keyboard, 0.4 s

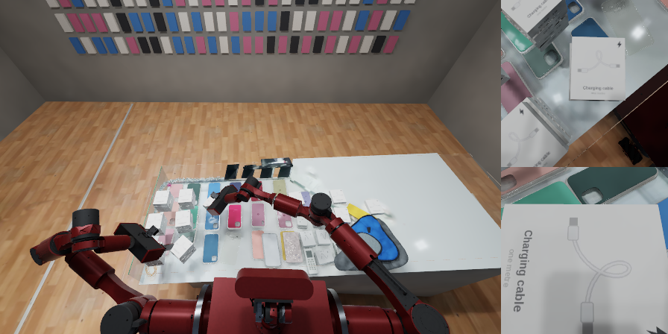R -218 993 603, -61 71 35, 50 0 87, 85. L -355 810 328, 30 86 41, 80 0 -60, 91. Camera 1017, -1 76 65, 100 2 0

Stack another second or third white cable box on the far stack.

R> r4 z7
